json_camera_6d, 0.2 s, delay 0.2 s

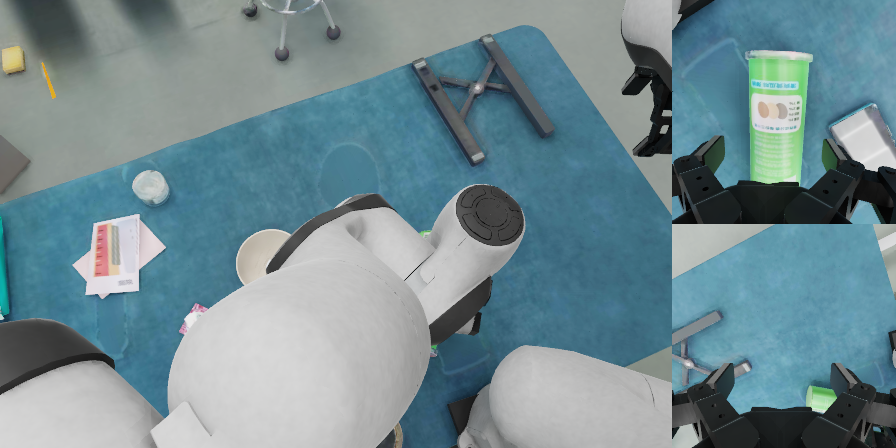R 388 -134 670, 0 36 93, -5 93 -36, 85. L 149 109 810, 0 36 93, -97 -22 8, 85. Camera 891, 0 -36 -93
{"right": {"position": [0.388, -0.134, 0.670], "rotation": [0.999, 0.042, -0.017, -0.045, 0.931, -0.363], "gripper": 0.085}, "left": {"position": [0.149, 0.109, 0.810], "rotation": [-0.238, 0.905, -0.353, -0.971, -0.224, 0.082], "gripper": 0.085}}

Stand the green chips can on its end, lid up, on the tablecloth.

{"right": {"position": [0.388, -0.134, 0.670], "rotation": [0.999, 0.043, -0.016, -0.046, 0.931, -0.363], "gripper": 0.085}, "left": {"position": [0.145, 0.125, 0.846], "rotation": [-0.255, 0.902, -0.349, -0.967, -0.238, 0.093], "gripper": 0.085}}
